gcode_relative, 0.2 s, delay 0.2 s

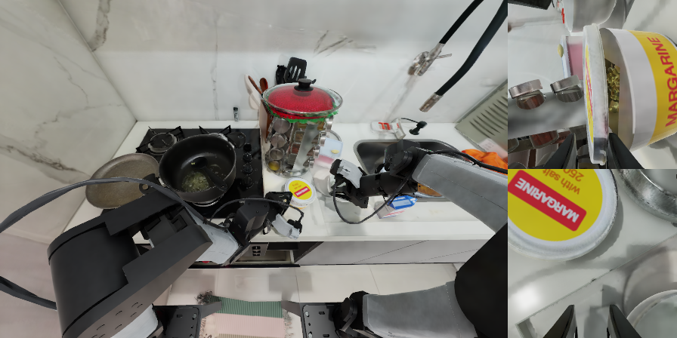R 321 -269 91, 33 47 -82, 88 -47 8, 21. L 308 -120 74, 63 -73 -26, -16 20 -97, 20. Camera 59 -3 554, 60 -2 -80, -1 -100 1

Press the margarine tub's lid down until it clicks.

T1 G91 G1 X2.0 Y20.0 Z0.4 A-1.3 B2.3 C-0.2 S5.2
T2 G91 G1 X-8.5 Y9.5 Z4.3 A1.4 B1.3 C0.3 S34.8
